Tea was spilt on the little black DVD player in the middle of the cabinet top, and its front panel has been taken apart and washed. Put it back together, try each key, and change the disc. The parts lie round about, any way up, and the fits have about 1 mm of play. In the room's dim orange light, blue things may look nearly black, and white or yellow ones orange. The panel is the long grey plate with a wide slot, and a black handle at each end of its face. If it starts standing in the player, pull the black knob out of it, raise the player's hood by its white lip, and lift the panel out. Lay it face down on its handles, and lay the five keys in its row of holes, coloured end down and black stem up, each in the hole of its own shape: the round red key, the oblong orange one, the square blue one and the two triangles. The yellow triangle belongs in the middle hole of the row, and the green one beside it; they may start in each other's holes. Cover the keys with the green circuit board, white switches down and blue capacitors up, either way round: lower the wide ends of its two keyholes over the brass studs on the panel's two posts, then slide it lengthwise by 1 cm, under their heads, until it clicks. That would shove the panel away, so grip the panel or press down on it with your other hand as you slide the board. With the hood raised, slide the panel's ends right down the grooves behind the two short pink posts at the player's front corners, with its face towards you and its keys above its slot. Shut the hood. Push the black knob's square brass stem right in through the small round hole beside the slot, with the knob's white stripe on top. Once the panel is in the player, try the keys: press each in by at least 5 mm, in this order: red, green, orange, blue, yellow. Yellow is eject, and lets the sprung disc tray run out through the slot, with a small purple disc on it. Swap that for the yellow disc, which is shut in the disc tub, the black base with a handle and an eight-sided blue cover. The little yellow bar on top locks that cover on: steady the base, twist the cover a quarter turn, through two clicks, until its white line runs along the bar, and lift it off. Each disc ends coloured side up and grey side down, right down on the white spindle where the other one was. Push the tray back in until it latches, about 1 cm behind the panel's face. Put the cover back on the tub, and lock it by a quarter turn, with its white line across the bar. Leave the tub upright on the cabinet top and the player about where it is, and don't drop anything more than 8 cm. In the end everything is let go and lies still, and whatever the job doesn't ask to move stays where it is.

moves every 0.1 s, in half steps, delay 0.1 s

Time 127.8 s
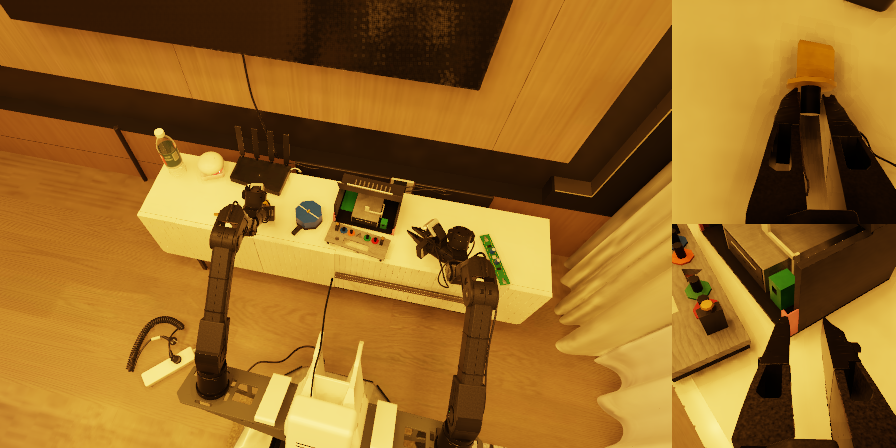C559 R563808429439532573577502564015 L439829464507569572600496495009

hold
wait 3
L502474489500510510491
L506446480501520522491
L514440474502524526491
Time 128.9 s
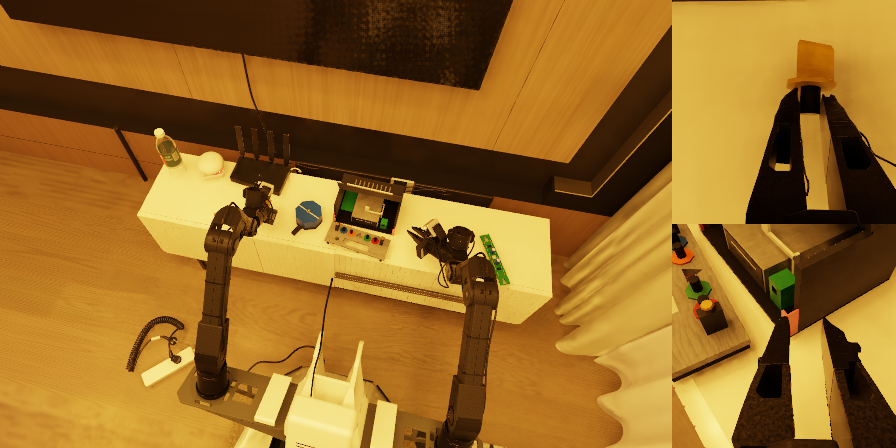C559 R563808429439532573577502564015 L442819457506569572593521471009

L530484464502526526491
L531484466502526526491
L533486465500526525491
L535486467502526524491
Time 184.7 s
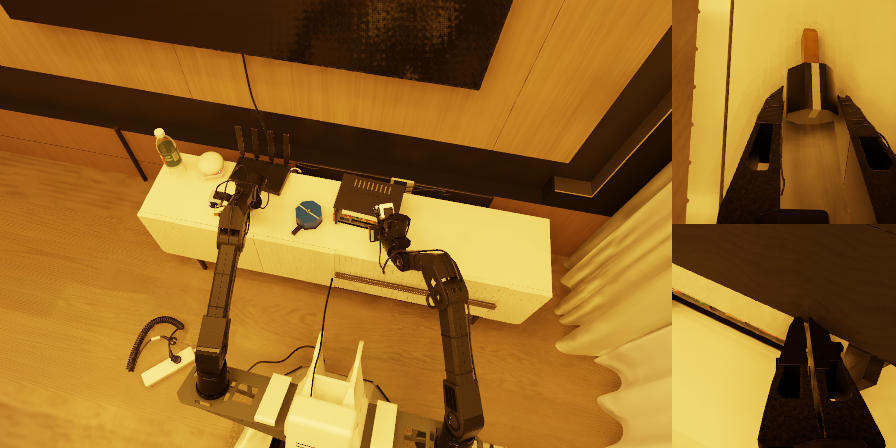C559 R538808439485552584598501517000 L404829455436574518518492598024

L498498500500500500477
L498500500500500500477
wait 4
R499488480500496500500 L508472490500502498490
R500474459500494500500 L514446482501504498490
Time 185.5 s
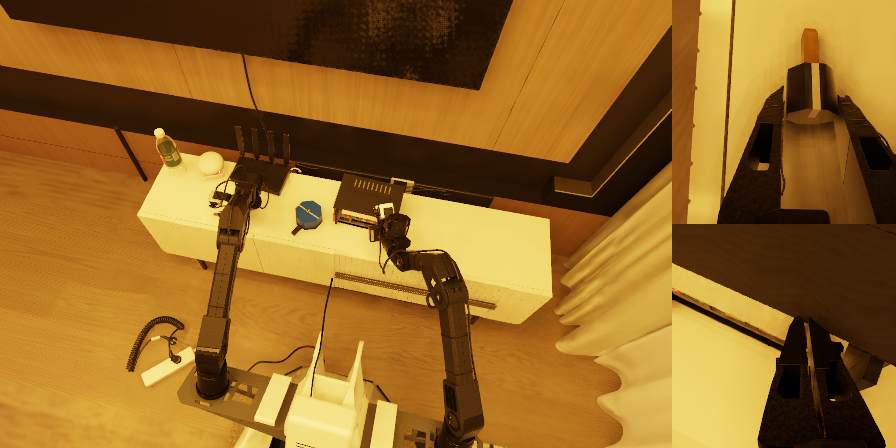C559 R538808439484552584598501517000 L404829454436575517518493598024

R523476451504486501500 L534432477501510498490
R543468463514478505500 L549440474501516496490
R552460487515488504500 L546466477499516494490
R558460494515490504500 L550474476497518495490
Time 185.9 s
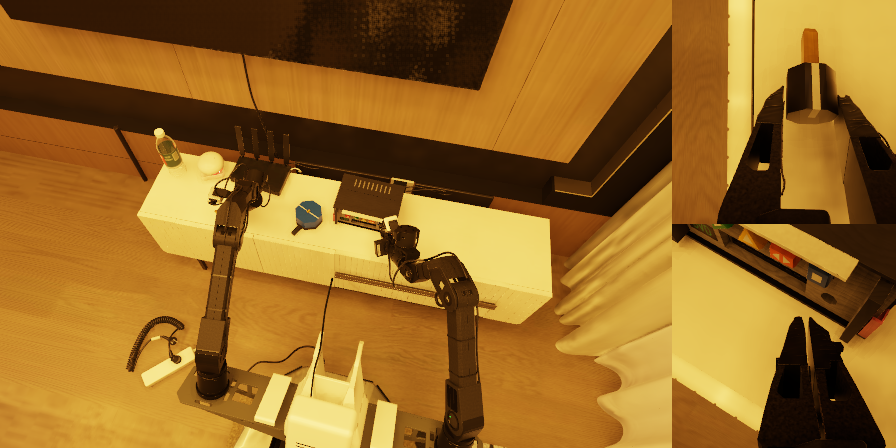C559 R542812428475555579596502529000 L409818450439576522524491597024

R553466491518482506500 L558472478497522495490
R557472490517482504500 L564472474499522494490
R564476491517486504500 L573474478501524494490
R561474489519484504500 L572480476499526494490
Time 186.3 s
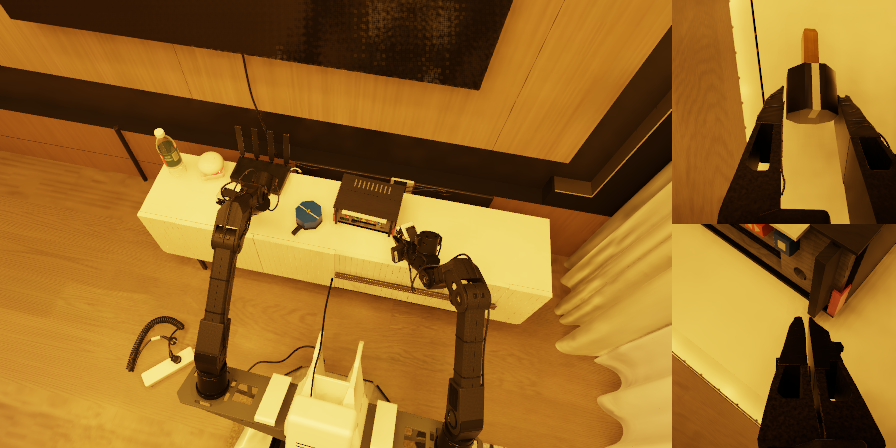C559 R551812423462550578591504542000 L419813446445578529536492593024

R559476490519484504500 L569484479499526496490
R562478491517484504500 L571488481501526496490
R562482491519482504500 L575490480503528495490
R560484492519484502500 L573494480501526496490
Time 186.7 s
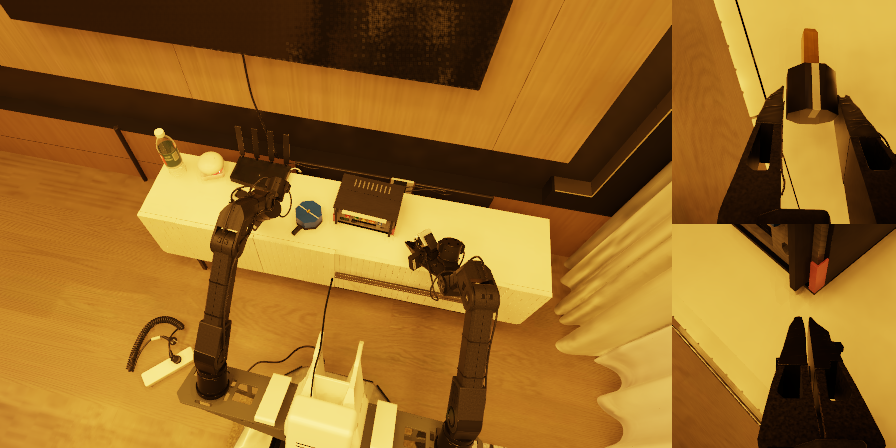C559 R561812419449543575584505554000 L433810442453580538552490585024

R537484501514492499500 L571494481501526498490
R516484506510498498500 L574496482503528497490
R499478513510498500500 L573496480503526497490
R495476512510498500500 L571498481503526497490
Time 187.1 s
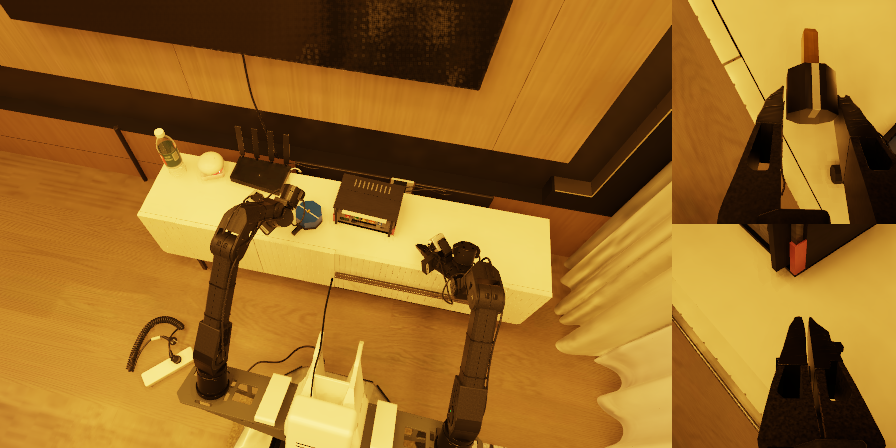C559 R568813417446540574581504558000 L447809439462580547566488574024

R495476512510498500500 L576498482504526499490
R495474514510498500500 L572500483504524499490
R496480509508500498500 L574502482504526499490
R498488507 L576504482504528501490
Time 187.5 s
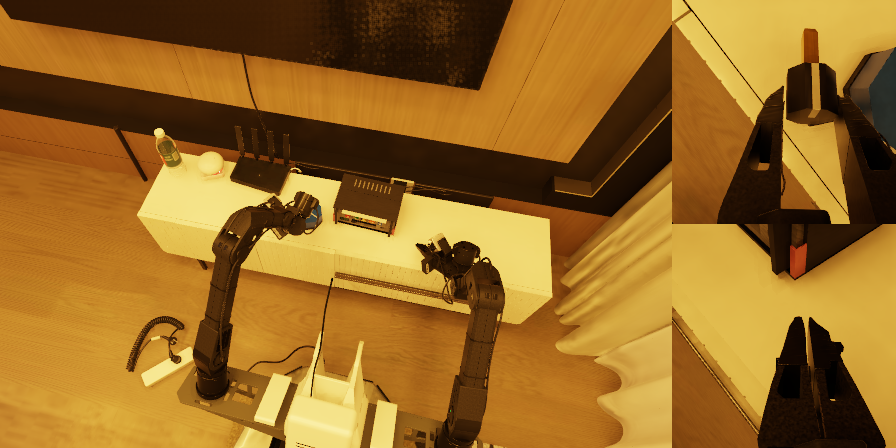C559 R568812417445539574581503558000 L460809436471579554578486561024

R497490505 L573506480504526499490
R500496502 L573506480506524499490
R500496502 L576506482506526501490
L574506482506526501490
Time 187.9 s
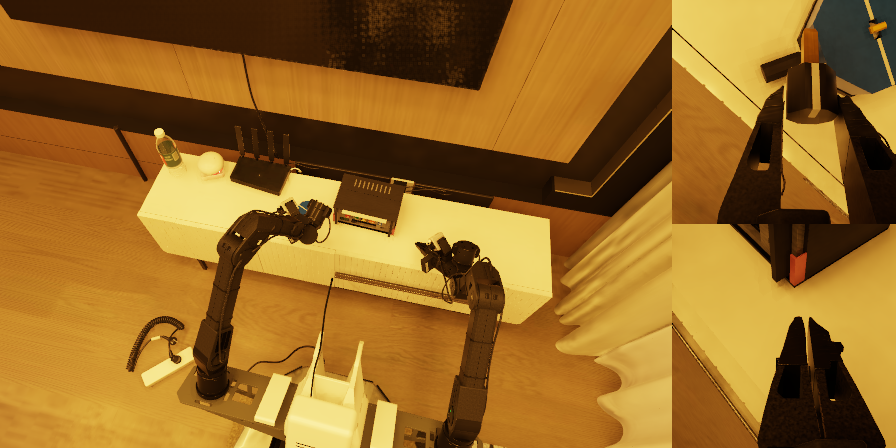C559 R567811418445538574581502559000 L474809434482577562587484546024

L573508480509524502490
L575506480509524502490
L575508480507524502490
L574508482509524502490
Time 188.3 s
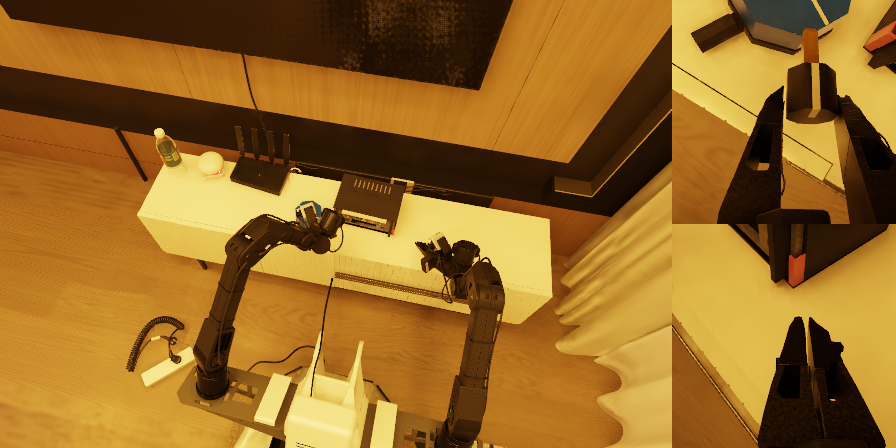C559 R567810418446538575581501558000 L488810431491573568594483530024

L574508484511524502490
L572510483511524502490
L572512483511522503490
L576514484511522503490
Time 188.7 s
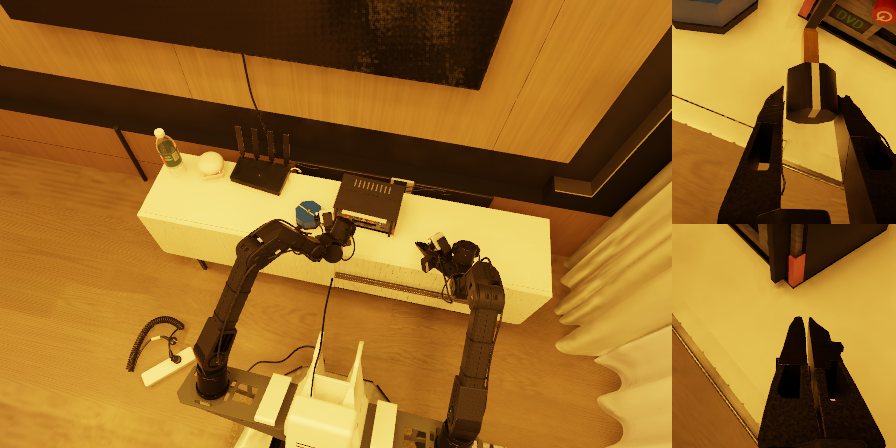C559 R567810418446538575581501558000 L502812429502568574598484513024

L576514484511522502490
L575516486513522501490
L575518488513522501490
L575518488513520501490
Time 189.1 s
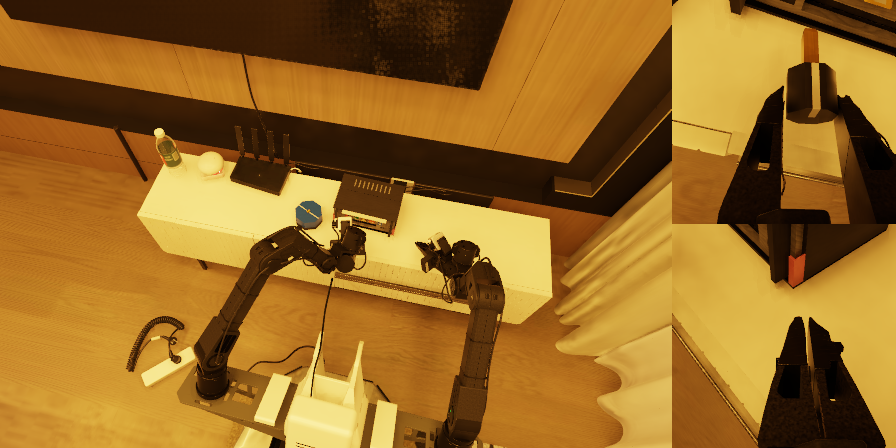C559 R567810418446538575581501558000 L515815426511562578599487496024

L574526490513518501490
L570526493513518501490
L563528495511516502490
L544516496508510500490
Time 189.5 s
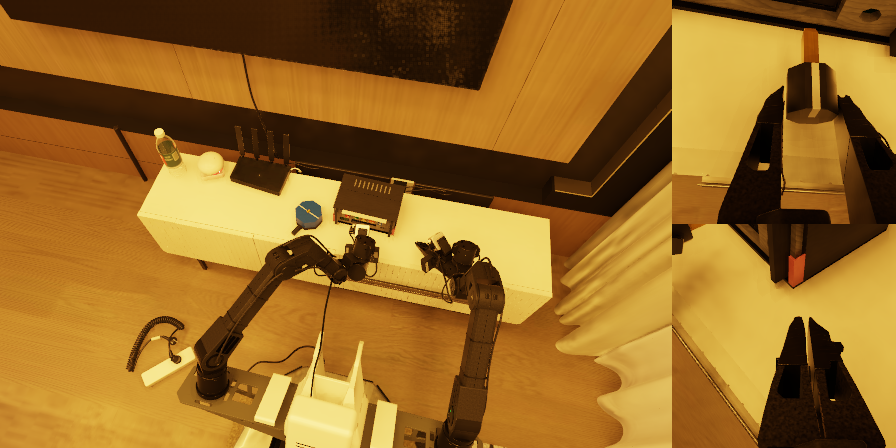C559 R567810418446538575581501558000 L528820425520556581598491482024

L532514505506506501490
L528512514506504501490
L525512517506504499490
L519512512
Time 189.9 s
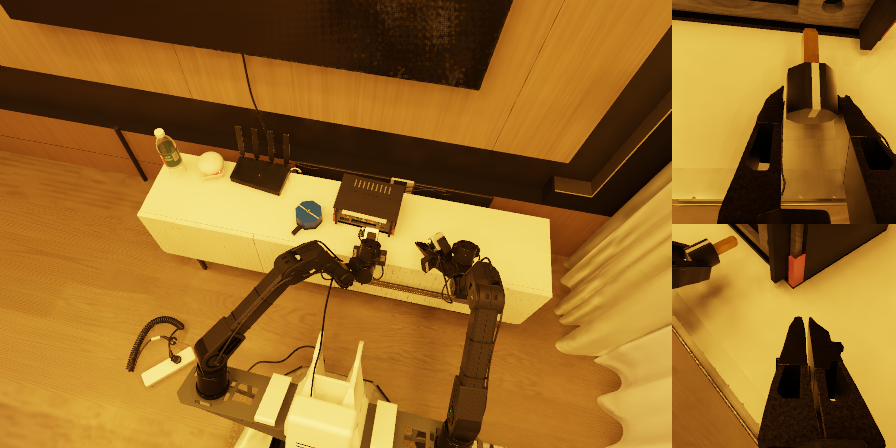C559 R567810418446538575581501558000 L535824426524553582597493477024

L515508511504502499490
L511506512
L511506510502502501490
L513506509
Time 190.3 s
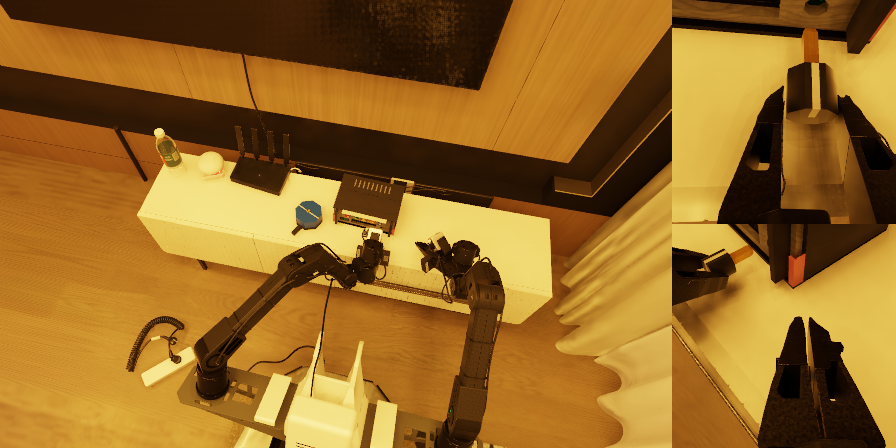C559 R567810418446538575581501558000 L537825427525551582597493475024

L511508510502502501490
L508506506
L503504503
hold
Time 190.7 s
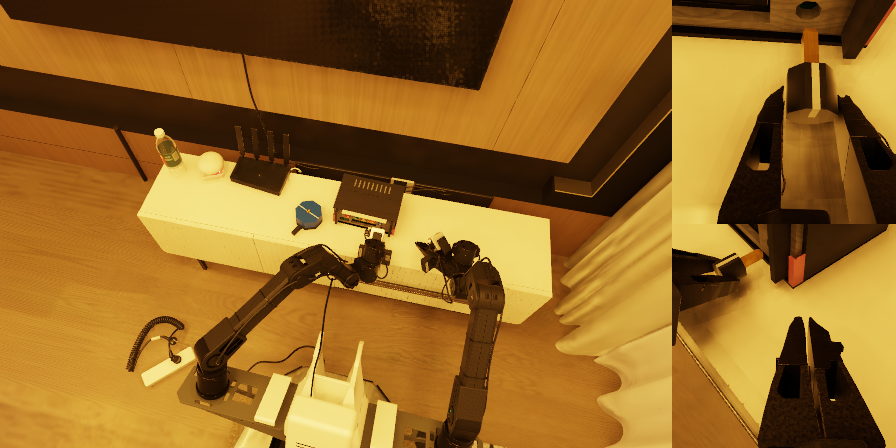C559 R567810418446538575581501558000 L539827429525551582596494474024

hold
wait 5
L501498506
L499498513
L498498511
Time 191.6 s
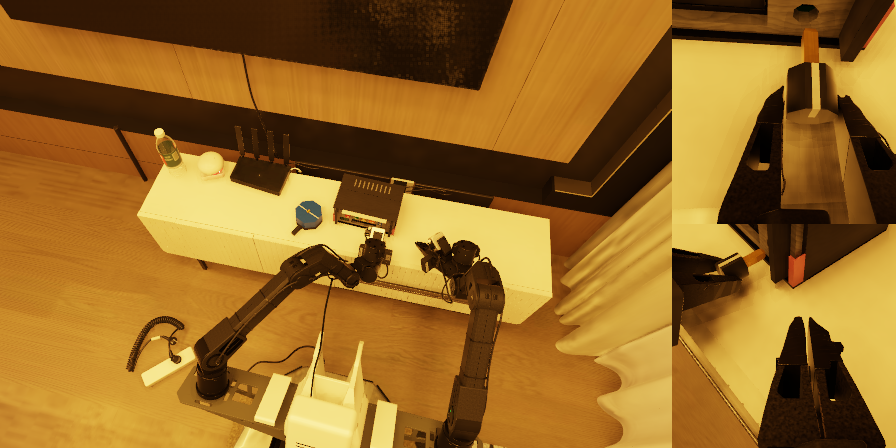C559 R567810418446538575581501558000 L539827429526550583596494473024

L498502511
L502502510
L503500514
L501500514
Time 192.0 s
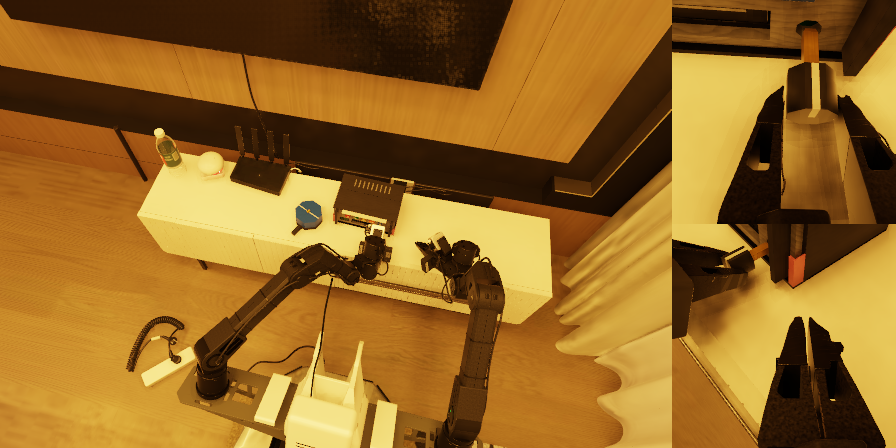C559 R567810418446538575581501558000 L539826432526550583596494474024

L500500508
hold
hold
hold
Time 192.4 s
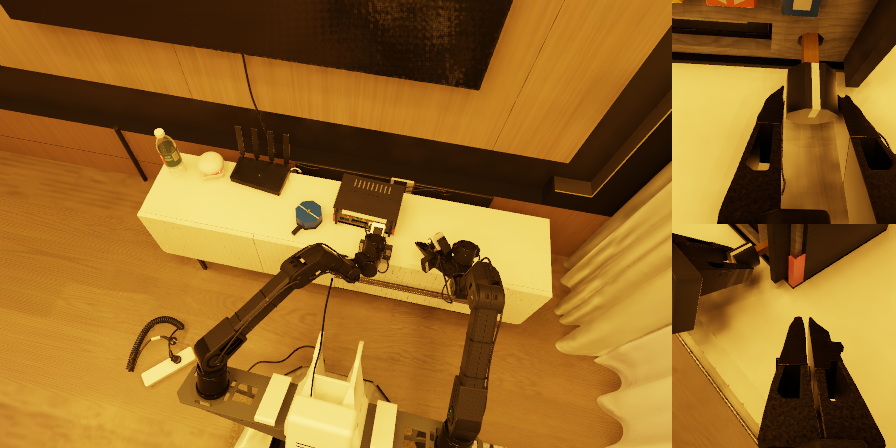C559 R567810418446538575581501558000 L540826433526550583596494474024

L502504501
L503506503
L502504508
L503502512
L503500514
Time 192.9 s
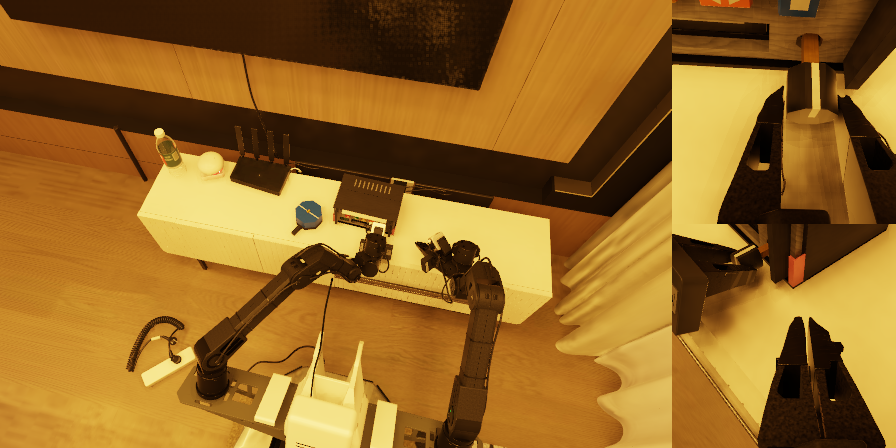C559 R567810418446538575581501558000 L540827434526550583596494474024

L503500514
L501502514
L503502514
L502502510
